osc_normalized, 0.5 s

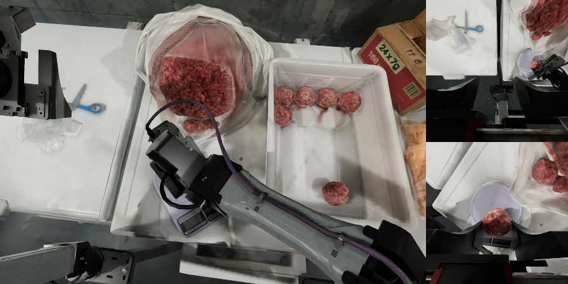R 239 111 83, 36 41 -84, 73 -68 -2, 57. L 273 349 310, 47 -2 -88, -1 -100 2, 87. Camera 93 18 691, 37 5 -93, 13 -99 0

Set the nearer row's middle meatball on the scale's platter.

[-0.016, -0.030, -0.113, -0.065, 0.037, 0.002, -0.20, 0.000, 0.000, 0.000, 0.000, 0.000, 0.000, -1.00]
